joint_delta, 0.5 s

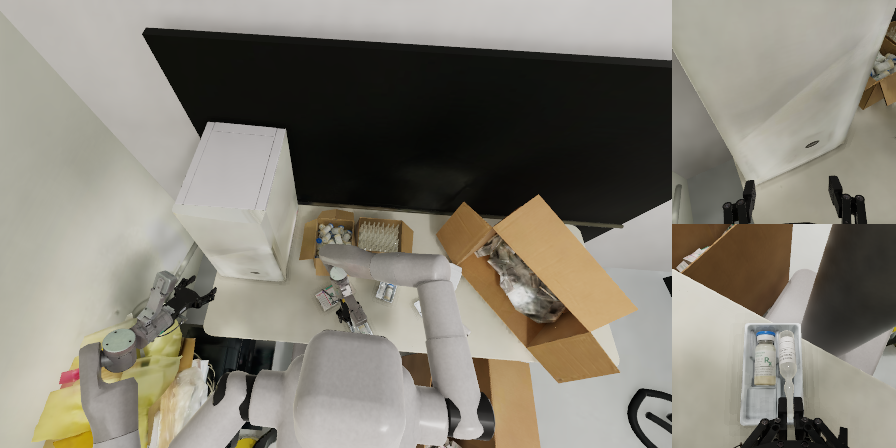R joints 89 -8 -130 -71 26 -55 73, 222 -25 50, -54 -29 -79, -47 88 0, 6. L joints 81 35 -85 -126 -57 29 -50, 261 438 270, 75 -31 -58, -39 -92 -3, 70. Camera 60 40 1164, 44 1 -90, 6 -100 2

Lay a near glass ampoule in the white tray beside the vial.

R477494495525490494498513
